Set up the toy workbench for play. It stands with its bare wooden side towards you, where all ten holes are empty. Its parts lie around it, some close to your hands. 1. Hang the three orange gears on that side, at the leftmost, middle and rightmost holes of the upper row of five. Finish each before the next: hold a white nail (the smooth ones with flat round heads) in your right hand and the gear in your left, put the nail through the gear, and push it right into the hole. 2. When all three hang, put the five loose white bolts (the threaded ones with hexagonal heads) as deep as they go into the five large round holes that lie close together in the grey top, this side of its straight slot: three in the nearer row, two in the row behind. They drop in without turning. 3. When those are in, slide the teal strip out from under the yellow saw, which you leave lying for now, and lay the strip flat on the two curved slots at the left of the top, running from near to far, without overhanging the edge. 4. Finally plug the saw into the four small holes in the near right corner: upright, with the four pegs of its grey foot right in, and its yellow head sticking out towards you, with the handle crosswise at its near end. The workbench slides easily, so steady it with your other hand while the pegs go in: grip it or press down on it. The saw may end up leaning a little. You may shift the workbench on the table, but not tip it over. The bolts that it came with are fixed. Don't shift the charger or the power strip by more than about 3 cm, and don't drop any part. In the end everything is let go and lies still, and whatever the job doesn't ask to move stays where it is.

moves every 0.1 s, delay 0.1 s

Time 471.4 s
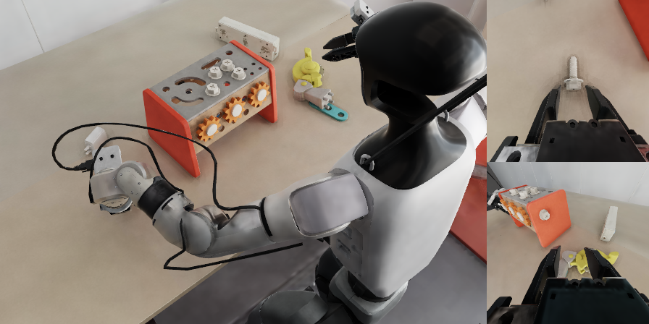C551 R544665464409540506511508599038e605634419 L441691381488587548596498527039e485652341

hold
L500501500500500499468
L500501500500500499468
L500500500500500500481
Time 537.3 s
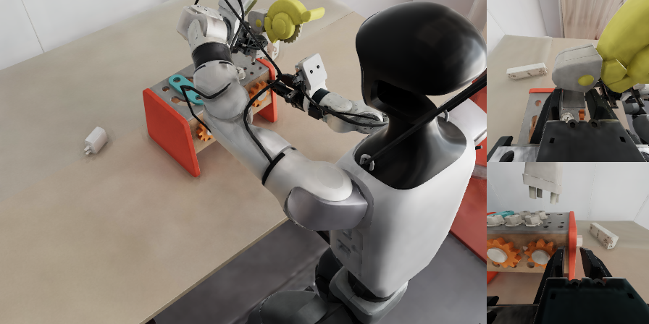C551 R515665442429515569570500572023e591670402 L508639442562555556568499426033e495620374

R500500501500500500492
R501500501500500500485
R501500501500500500489
R501500501500500500494
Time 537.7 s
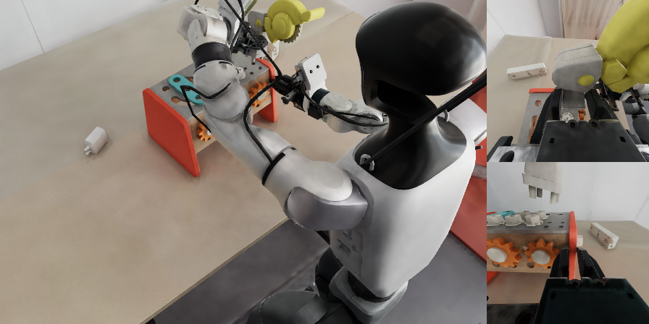C551 R515665442429515569569500572012e592670402 L508639442562555556568499426033e495620374

R501500501500500500494
R501500501500500500494
R503501498500497500490
R504502496500495500490
R505503494500493500490
R504503493500493500490
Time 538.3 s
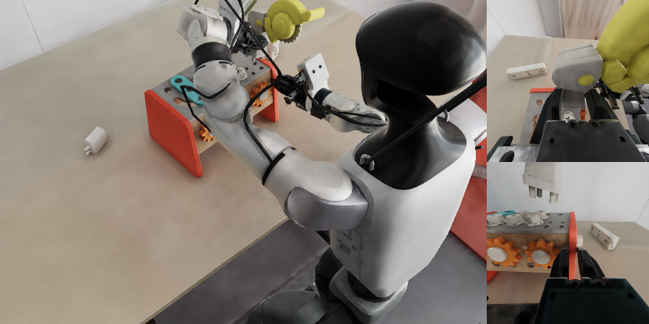C551 R516665442426514566567499575012e594669402 L508639442562555556568499426033e495620374

R502503494499495500490
R500503495
R499503496
R499503496
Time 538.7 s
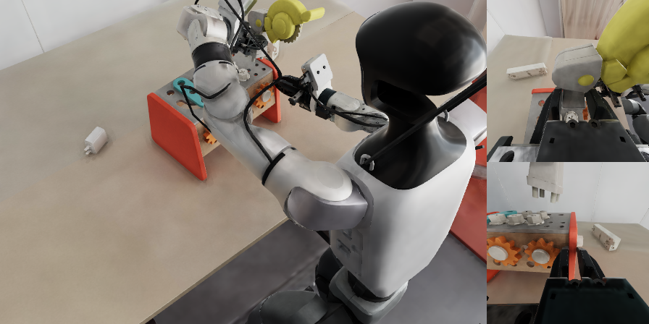C551 R517665441424513564565499576012e595669402 L508639442562555556568499426033e495620374

R499502496498503500490
R499501496498508500490
R500501497499507499490
R500501497500503499490
R500501498
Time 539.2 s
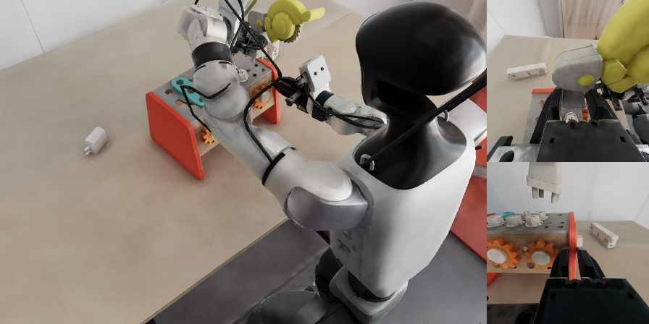C551 R517665441428514568569501572012e593670401 L508639442562555556568499426033e495620374

hold
hold
hold
hold
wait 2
